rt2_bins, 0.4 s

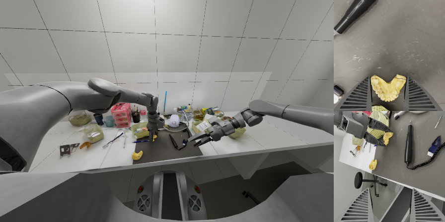R 184 -144 140, 0 81 -59, 25 -57 -78, 80. L 354 129 21, 0 1 -100, -90 43 0, 70. Base. Camera -244 24 591, 89 0 -47, 0 -100 1

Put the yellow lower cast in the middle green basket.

0 128 128 128 128 128 128 81 127 127 128 127 128 127 193 128 128 128
